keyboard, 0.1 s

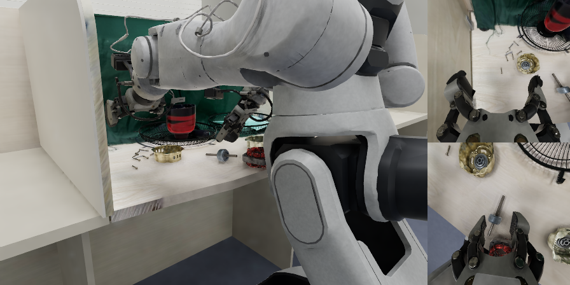R 28 230 859, -57 82 9, 38 16 91, 54. L -203 141 736, -44 58 69, 85 1 53, 119. Camera 298, 0 27 96, 100 -1 0

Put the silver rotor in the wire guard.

R> a1 w1
